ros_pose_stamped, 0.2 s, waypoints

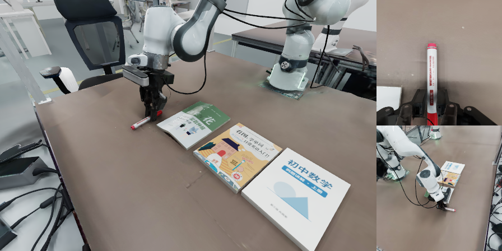R 662 -223 18, 26 2 -97, 9 -100 0, 14. Camera 923 289 431, -51 -57 -64, -74 67 0
pose: {position: {x: 0.6617, y: -0.2234, z: 0.0181}, orientation: {x: -0.990, y: -0.047, z: -0.131, w: 0.005}}
gripper: {position: 0.0144}

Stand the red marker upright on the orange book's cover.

pose: {position: {x: 0.6580, y: -0.2188, z: 0.0300}, orientation: {x: -0.990, y: -0.047, z: -0.130, w: 0.006}}
gripper: {position: 0.0003}
